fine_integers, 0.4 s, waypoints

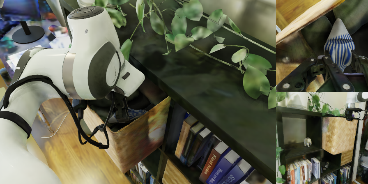R 514 6 379, 14 -10 -99, 56 83 0, 37. Camera 300 -300 906, 43 50 -75, 75 -66 0
51378,601,37857,8759,28455,-826,3717

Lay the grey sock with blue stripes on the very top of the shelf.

50798,859,41283,8836,28486,-695,15
